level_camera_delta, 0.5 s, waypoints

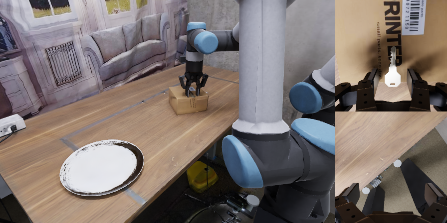R 400 185 995, 2 100 0, 99 -2 15, 85. L 116 392 918, 0 100 0, 97 0 25, 38. Camera 495, 0 47 88, 100 0 0

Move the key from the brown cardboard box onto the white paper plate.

R500500500 L500500500501500500462
